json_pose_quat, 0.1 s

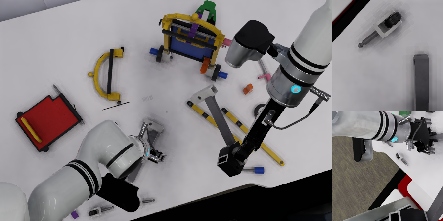R 239 -111 265, -40 44 -80, 53 -60 -60, 14. L 333 52 18, 15 -14 -98, 67 74 0, 16. Camera 163 50 978, 25 -7 -97, -27 -96 0
{"right": {"position": [0.239, -0.111, 0.265], "rotation": [0.294, -0.888, -0.336, 0.115], "gripper": 0.014}, "left": {"position": [0.333, 0.052, 0.018], "rotation": [0.094, 0.356, 0.929, -0.037], "gripper": 0.016}}

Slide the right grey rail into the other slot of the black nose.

{"right": {"gripper": 0.000}, "left": {"position": [0.332, 0.054, 0.026], "rotation": [0.093, 0.356, 0.929, -0.033], "gripper": 0.000}}
